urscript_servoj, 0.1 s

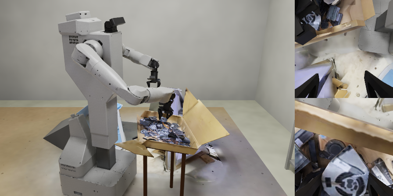R joints -58 -9 93 75 11 -29 79, 438 162 55, -24 0 -97, 75 64 -19, 61. L joints -40 68 19 -135 5 38 64, 310 288 236, 7 -40 -91, -98 -18 0, 63. Camera 961 -1655 914, -32 88 -34, 94 34 0
servoj([-1.0098, -0.1494, 1.6243, 1.3144, 0.2001, -0.5014, 1.3781]) # right
rq_move(82) # right
servoj([-0.6992, 1.1816, 0.3321, -2.3506, 0.0930, 0.6584, 1.1221]) # left
rq_move(75) # left

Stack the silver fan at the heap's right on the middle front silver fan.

servoj([-1.0107, -0.1490, 1.6257, 1.3144, 0.2012, -0.4948, 1.3788]) # right
rq_move(48) # right
rq_move(73) # left
